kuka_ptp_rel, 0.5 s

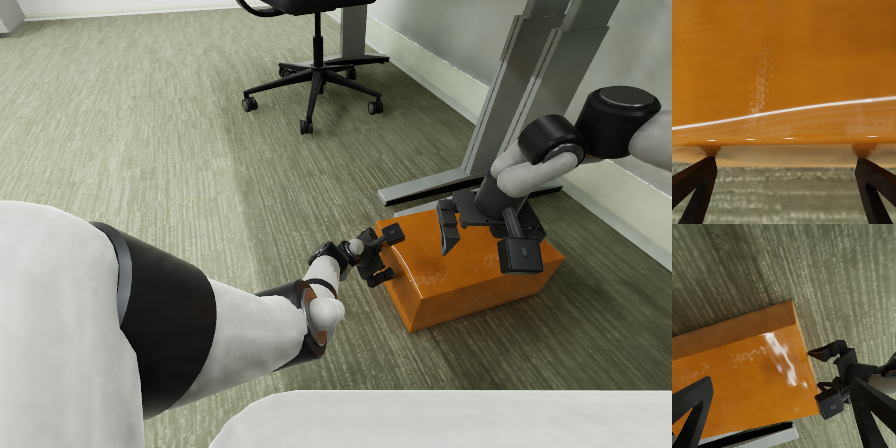R joints -43 67 -41 -123 -25 -50 -82, 405 -165 385, 1 2 -100, 1 100 2, 89. L joints -14 -23 14 -42 -69 -12 -45, 601 -79 111, 33 -65 -68, -94 -30 -17, 89. Torso joints 58. Base. Camera 63 59 776, 71 -1 -70, 0 -100 2

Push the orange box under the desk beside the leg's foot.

R: GRIP(89.3)
SET_base({forward 3.5, left -23.9, turn_left 0.44})
